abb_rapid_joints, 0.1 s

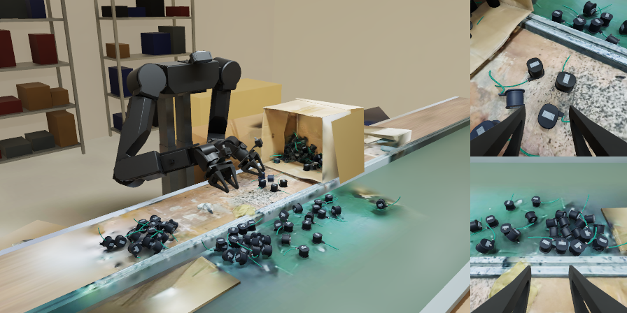R joints -19 25 44 -111 -15 -47 56, 466 -165 127, 85 0 -53, 0 -100 0, 42. L joints -5 5 -37 106 -39 62 -74, 327 122 67, 66 42 -63, 53 -85 -1, 48. Camera 1408 -997 700, -70 63 -34, 67 74 0
T_ROB_R: MoveAbsJ [-19.2,25.5,43.5,-111.0,-14.9,-47.1,55.6], vmax, fine, tool0;
T_ROB_R: g_MoveTo 41.6;
T_ROB_L: MoveAbsJ [-4.9,4.7,-36.7,106.3,-39.4,61.9,-74.4], vmax, fine, tool0;
T_ROB_L: g_MoveTo 48.1;

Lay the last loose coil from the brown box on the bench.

T_ROB_R: g_MoveTo 42.2;
T_ROB_L: MoveAbsJ [-6.3,2.1,-32.7,110.5,-39.3,61.7,-76.8], vmax, fine, tool0;
T_ROB_L: g_MoveTo 49.8;
